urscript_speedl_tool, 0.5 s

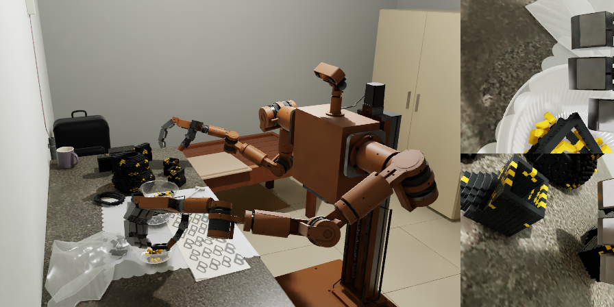R -276 731 2093, -14 86 -49, 66 -28 -69, 75, tips -131 -44 139, -176 -129 132, -155 -159 128, -130 -185 116. L -236 795 1284, 7 86 -50, -97 -6 -25, 44, tips -132 58 131, -150 119 119, -113 135 124, -88 160 115. Base. Head -9 43. Camera 868, 0 34 94, 100 0 0

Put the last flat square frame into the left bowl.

speedl(in_tool([0.000, 0.000, 0.000, 0.00, 0.00, 0.00]), a=5) # right
rq_move(89) # right
set_thumb([0.000, 0.000, 0.000]) # right
set_index([0.000, 0.000, 0.000]) # right
set_middle([0.000, 0.000, 0.000]) # right
set_ring([0.000, 0.000, 0.000]) # right
speedl(in_tool([0.003, -0.001, -0.015, -0.02, -0.01, -0.01]), a=5) # left
rq_move(124) # left
set_thumb([0.001, -0.004, 0.004]) # left
set_index([-0.013, 0.015, 0.019]) # left
set_middle([-0.036, 0.037, 0.007]) # left
set_ring([-0.034, 0.036, 0.002]) # left
set_base([0.000, 0.000, 0.000])
set_head([0.00, 0.00])
